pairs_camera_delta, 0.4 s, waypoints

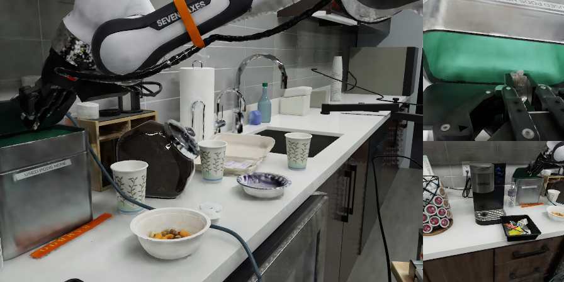R -355 -40 776, -61 70 38, -36 19 -91, 19. Camera 372, 0 -98 -21

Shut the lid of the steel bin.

position x=-3 y=+27 z=+2 rotation rx=-0.9 ry=+1.9 rz=-3.5 grip=-19
